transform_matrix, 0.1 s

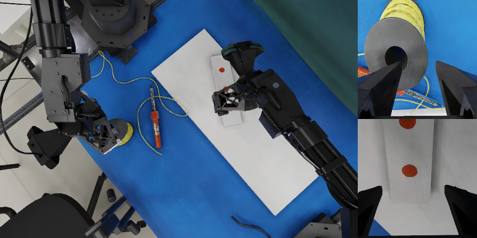R 90 22 84, 0 -1 -100, 87 -49 1, 65. L -222 198 120, -1 1 -100, 5 100 1, 33. Camera -107 35 713, 7 9 -99, 77 -64 0
right matrix: 0.493 0.870 0.002 0.090 0.870 -0.493 -0.009 0.022 -0.007 0.006 -1.000 0.084; gripper: 0.065
left matrix: -0.999 0.050 -0.006 -0.222 0.050 0.999 0.007 0.198 0.006 0.007 -1.000 0.120; gripper: 0.033

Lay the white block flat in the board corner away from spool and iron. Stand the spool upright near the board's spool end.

right matrix: 0.490 0.872 -0.003 0.085 0.872 -0.490 -0.018 0.021 -0.017 0.007 -1.000 0.065
left matrix: -0.999 0.051 -0.008 -0.222 0.051 0.999 0.007 0.198 0.008 0.006 -1.000 0.112
